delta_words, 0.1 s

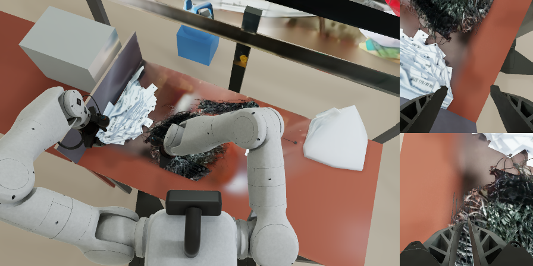R -141 1132 362, -36 93 8, 30 4 95, 12. L -336 980 383, 17 98 1, 6 0 -100, 60. Camera 1203, 1 93 38, 100 -2 0

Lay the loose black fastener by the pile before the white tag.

R right 7 down 16 near 27 cw 1 tipright 5 open 1 L right 0 tipaway 0 open 1
